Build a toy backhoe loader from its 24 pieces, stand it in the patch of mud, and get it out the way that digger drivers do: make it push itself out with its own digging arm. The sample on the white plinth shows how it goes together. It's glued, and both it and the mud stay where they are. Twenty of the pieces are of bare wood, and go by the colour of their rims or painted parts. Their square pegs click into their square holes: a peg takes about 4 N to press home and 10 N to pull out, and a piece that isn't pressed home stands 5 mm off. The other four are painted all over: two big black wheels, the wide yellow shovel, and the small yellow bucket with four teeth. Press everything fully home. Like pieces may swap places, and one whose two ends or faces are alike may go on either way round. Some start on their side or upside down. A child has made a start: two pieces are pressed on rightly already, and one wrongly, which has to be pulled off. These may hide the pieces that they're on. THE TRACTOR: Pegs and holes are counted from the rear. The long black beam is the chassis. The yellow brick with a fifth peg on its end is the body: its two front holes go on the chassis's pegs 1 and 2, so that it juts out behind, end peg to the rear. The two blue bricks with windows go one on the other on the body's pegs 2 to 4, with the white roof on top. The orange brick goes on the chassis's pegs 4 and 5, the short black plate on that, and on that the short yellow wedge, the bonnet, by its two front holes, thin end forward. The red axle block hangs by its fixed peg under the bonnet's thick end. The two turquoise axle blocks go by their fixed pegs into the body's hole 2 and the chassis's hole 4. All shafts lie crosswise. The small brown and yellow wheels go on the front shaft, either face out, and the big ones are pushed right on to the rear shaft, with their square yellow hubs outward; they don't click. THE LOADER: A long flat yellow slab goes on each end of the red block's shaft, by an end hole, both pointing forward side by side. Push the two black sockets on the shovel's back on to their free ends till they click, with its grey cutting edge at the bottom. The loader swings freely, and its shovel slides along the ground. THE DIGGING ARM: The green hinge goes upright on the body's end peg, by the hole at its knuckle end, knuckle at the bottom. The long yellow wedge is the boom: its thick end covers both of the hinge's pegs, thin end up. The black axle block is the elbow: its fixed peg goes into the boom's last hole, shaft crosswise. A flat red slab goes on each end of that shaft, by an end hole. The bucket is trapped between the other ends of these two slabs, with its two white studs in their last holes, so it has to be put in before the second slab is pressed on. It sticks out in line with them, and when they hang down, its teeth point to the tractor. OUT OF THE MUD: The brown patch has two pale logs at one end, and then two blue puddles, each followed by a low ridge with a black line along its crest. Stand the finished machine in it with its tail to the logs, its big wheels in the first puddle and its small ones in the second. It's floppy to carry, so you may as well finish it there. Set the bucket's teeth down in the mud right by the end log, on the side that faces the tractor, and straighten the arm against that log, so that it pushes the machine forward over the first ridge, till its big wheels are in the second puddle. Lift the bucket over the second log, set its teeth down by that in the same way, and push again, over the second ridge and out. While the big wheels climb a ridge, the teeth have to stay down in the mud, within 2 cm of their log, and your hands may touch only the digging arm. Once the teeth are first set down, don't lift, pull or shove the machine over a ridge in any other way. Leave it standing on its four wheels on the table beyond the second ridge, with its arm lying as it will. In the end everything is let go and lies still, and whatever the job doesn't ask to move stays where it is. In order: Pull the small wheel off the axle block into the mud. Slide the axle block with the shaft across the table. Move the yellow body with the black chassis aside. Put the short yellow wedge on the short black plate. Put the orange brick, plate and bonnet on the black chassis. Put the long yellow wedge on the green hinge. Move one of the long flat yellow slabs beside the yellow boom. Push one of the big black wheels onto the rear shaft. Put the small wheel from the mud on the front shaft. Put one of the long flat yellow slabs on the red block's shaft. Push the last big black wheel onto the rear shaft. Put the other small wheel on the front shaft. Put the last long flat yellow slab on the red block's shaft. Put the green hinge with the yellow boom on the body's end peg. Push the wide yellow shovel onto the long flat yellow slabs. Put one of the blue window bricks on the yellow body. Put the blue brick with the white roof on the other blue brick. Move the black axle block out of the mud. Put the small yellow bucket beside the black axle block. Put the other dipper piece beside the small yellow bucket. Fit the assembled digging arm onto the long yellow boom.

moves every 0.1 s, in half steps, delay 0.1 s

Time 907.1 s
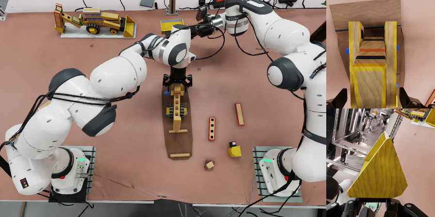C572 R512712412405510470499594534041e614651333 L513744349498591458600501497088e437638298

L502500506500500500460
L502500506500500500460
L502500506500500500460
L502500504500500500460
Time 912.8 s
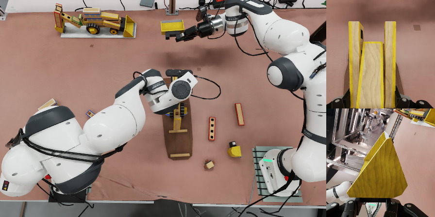C572 R512714411405510470499594534041e614651332 L513744352501592539600500497068e436622262

R523544420500510500490
R527540412500514500490
R527530420500514500490
R529526422500516500490
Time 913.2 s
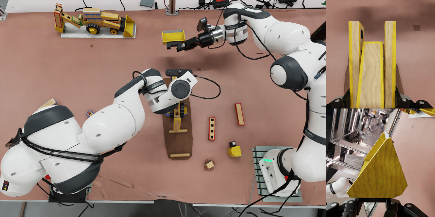C572 R514723402405510471500594533041e614647331 L513744352502592539600500497068e436622262

R527520428502514500490 L500502496
R527518436502514500490
R522508454502512500490
R518504462500512500490
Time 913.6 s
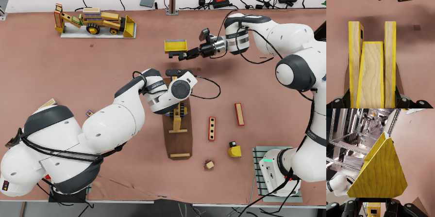C572 R516728393404510474500594533041e615641328 L513744352502592539600500497068e436622262

R516500468500512500490
R514500470502512500490
R514500474502510500490
R512496482502510500490
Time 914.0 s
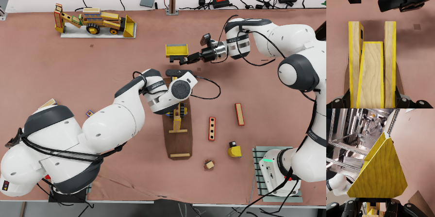C572 R517731387404510475501594533041e615638327 L513744351501592538600500496068e436622262

R512494484502510500490
R510494484502510500490
R510494482502510500490
R510494482502510498490
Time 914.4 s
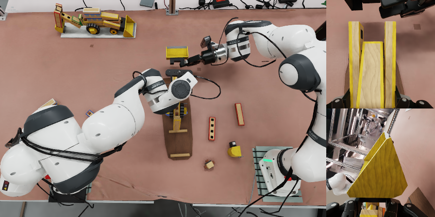C572 R517732385403509476501595533041e615638327 L513744351501592538600500496068e436621262

R510492484502508498490
R510490488504508498490
R510490492504508500490
R510490496504508500490
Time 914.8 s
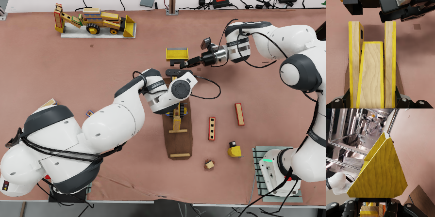C572 R517732383403510476501595533041e616637326 L513744351501592538600500496068e436621262

R510490496502508500490
R508490498502508500490
R508490498502508500490
R510492496502508498490
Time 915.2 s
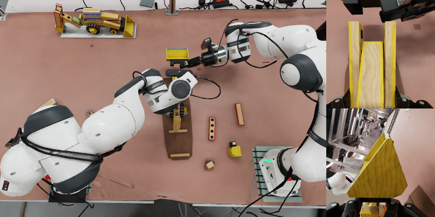C572 R517732383403509477501594533041e616636326 L513744351501592538600500496068e436621262

R508494494
R506496496
hold
hold
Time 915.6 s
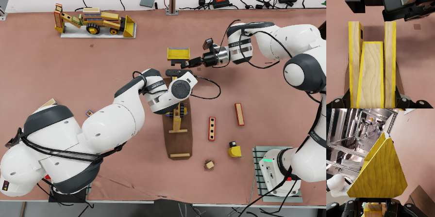C572 R519731382403510480503594534041e616633324 L513744351501592538600500496068e436621262

R498504504
R498504504
R498504504
R498504504
R498504504
R498504504
R498504504
R498504504
R498504504
R498504504
R498502504
hold
